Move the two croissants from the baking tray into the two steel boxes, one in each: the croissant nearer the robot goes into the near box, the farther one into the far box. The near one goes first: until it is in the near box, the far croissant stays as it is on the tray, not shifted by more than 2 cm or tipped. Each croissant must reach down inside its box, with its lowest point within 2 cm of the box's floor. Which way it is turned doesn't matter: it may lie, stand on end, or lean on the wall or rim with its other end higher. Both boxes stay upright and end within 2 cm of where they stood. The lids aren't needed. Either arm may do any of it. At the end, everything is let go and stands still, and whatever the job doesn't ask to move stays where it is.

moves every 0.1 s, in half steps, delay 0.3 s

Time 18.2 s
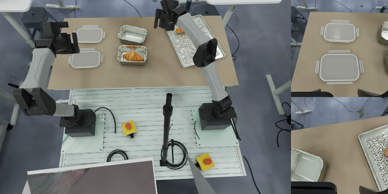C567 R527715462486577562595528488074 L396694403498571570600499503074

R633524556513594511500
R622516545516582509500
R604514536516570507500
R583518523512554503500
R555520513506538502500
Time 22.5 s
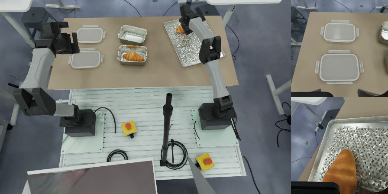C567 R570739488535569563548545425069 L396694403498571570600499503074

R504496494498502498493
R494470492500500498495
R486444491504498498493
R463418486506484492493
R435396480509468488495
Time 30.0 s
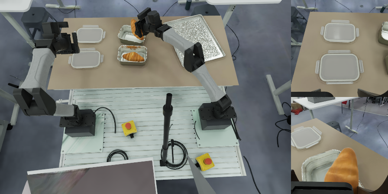C567 R485725468431541559566504575057 L396694403498571570600499503074

R483498509510496505500
R485484509510496505500
R488484507510498505500
R488484505508498504518
R488484505508498504518
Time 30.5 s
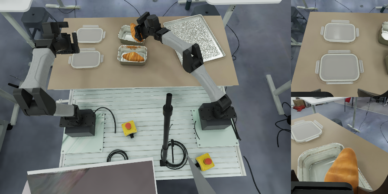C567 R484733468429542557564503577057 L396694403498571570600499503074

R490484505508498504511
R492484506508498504500
R492486506506498504500
R492486506506498504500
R494454504508498506500
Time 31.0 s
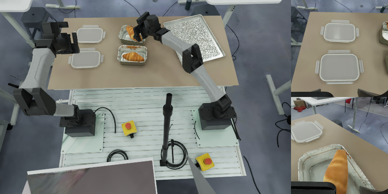C567 R483733469429541557563502577075 L396694403498571570600499503074

R494422502510500509500
R504378492510500507500
R513336483508500506500
R513338483508500506500
R511350485508500506500
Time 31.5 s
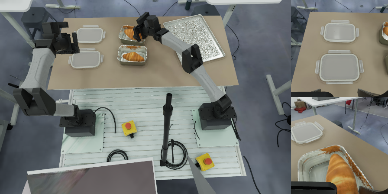C567 R483733469428540557563502578074 L396694403498571570600499503074

R517348475506500504500
R530356462500500500500
R537366456
R537376456498500498500
R528406466
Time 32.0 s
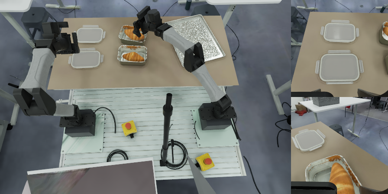C567 R484718467428539558563502578074 L396694403498571570600499503074

R521440475
R519468477494500496500
R517478479494500496500
R517474481496500496500
R515470481
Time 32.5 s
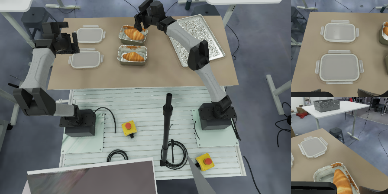C567 R486705464428537558563501578074 L396694403498571570600499503074

R513458485
R509450490
R504456496504500504500
R502480500
R500506502
